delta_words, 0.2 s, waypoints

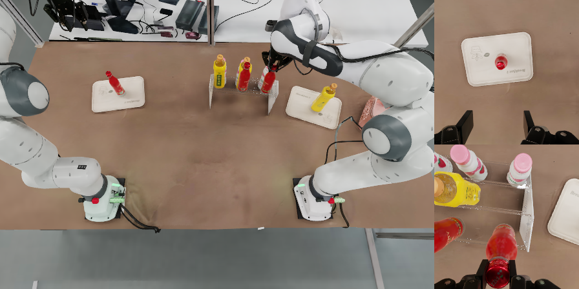R 262 794 673, 0 100 -1, 100 0 3, 28. L -553 682 770, 5 100 -8, 100 -4 7, 61. Camera 1158, 1 93 36, 100 -2 0

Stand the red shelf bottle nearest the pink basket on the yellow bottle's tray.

R right 6 up 57 near 3 tipaway 0 close 28 L right 61 down 12 away 2 tipaway 0 open 1
